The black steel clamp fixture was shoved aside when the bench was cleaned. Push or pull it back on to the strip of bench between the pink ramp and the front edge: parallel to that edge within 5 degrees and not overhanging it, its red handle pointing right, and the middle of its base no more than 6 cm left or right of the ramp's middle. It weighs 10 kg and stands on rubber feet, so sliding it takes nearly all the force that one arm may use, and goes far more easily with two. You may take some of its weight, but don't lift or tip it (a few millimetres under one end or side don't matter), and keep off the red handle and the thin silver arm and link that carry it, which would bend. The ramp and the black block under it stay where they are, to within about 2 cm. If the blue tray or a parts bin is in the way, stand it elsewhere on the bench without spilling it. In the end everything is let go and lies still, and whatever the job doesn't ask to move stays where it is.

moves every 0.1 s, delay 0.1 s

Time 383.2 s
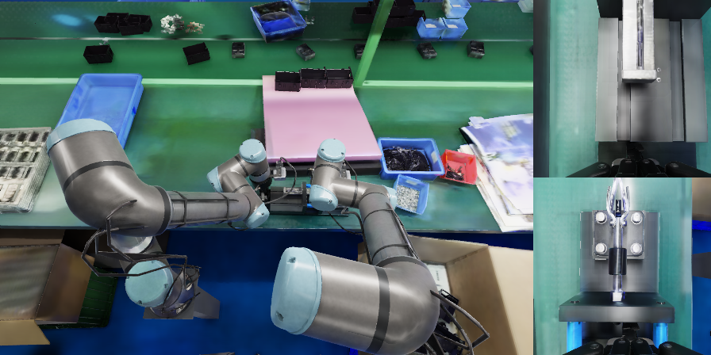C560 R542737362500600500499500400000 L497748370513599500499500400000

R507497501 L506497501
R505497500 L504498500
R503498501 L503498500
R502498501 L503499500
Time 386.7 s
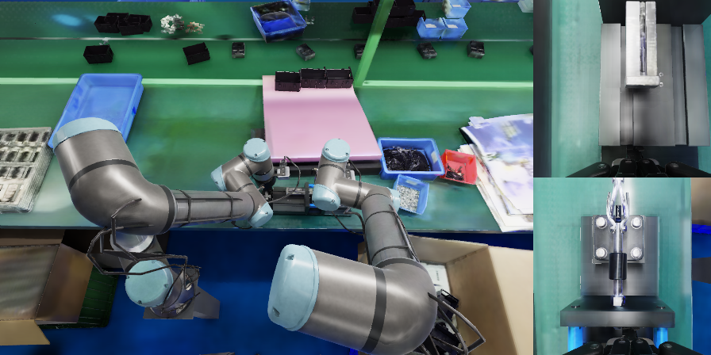C560 R546737362500600500499500400000 L500748371513599500499500400000

R502499500 L503499500
R502499500 L503499500
L503499500
L503499500
L503499500
L503499500
L503499500
L503499500
L503499500
L503499500
R518492500 L518488500
R533484500 L532476500
R533484500 L532477500
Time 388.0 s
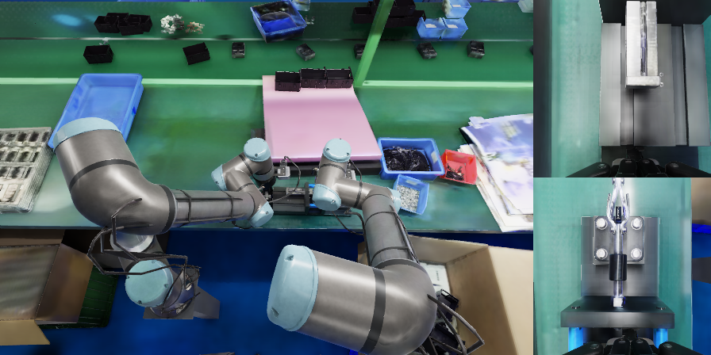C560 R546736362500600500499500400000 L501748371513599499499499400000

R500500500500500500500 L500500500500500500500
R500500500 L500500500
R504499499 L499501500
R506499499 L498501500
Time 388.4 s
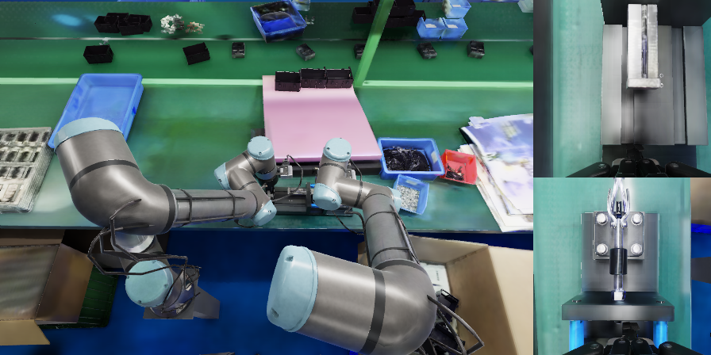C560 R546736362500600500499500400000 L502747371511599499499499400000

R504499499 L497501500
R502499499 L493504500
L493504500
L495503500
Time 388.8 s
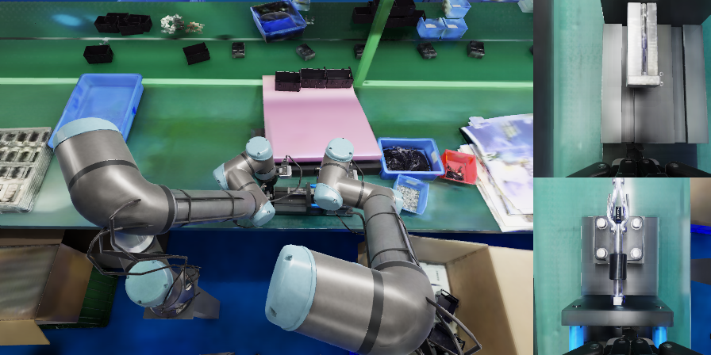C560 R547736362499600500499500400000 L501747371512599499499500400000

L497502500
hold
hold
hold
